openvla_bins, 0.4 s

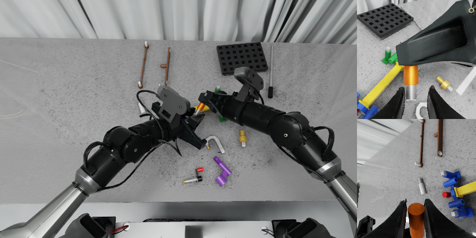R 74 -54 602, -63 -34 70, 65 24 72, 16. L 46 -11 601, 68 -32 66, 70 55 -46, 23. Camera 740, 0 -37 -93

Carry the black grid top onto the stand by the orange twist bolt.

130 119 131 135 130 130 0 104 127 127 128 120 138 85
